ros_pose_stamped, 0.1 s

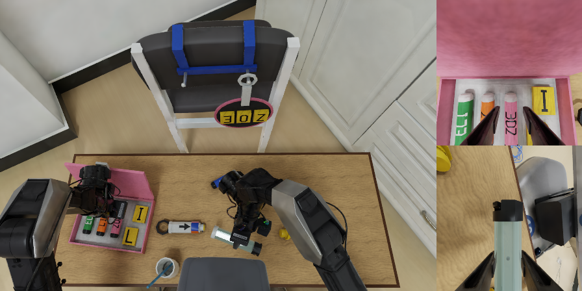R 260 -36 376, -46 19 -87, -83 26 50, 32. L 348 338 360, 13 -1 -99, -11 -99 0, 36. Camera 160 -1 1276, 41 3 -91, 2 -100 -2
right_pose: {position: {x: 0.2599, y: -0.0357, z: 0.3756}, orientation: {x: 0.567, y: -0.783, z: -0.220, w: 0.134}}
right_gripper: {position: 0.0322}
left_pose: {position: {x: 0.3482, y: 0.3378, z: 0.3602}, orientation: {x: 0.996, y: -0.054, z: 0.067, w: 0.003}}
left_gripper: {position: 0.0357}

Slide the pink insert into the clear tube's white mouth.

right_pose: {position: {x: 0.2601, y: -0.0355, z: 0.3754}, orientation: {x: 0.567, y: -0.783, z: -0.220, w: 0.134}}
right_gripper: {position: 0.0158}
left_pose: {position: {x: 0.3499, y: 0.3377, z: 0.3558}, orientation: {x: 0.996, y: -0.054, z: 0.069, w: 0.003}}
left_gripper: {position: 0.0358}
